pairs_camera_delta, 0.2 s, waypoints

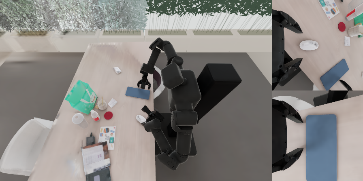R 86 -23 1512, 0 57 82, -98 -18 13, 108. L 88 279 1205, -34 30 89, 61 -65 45, 108. Camera 1220, 0 -57 -82

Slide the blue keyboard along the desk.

R: rotation rx=+0.0 ry=+0.1 rz=+0.0 grip=+1 | L: position x=+2 y=-3 z=-7 rotation rx=+0.1 ry=-0.1 rz=+0.1
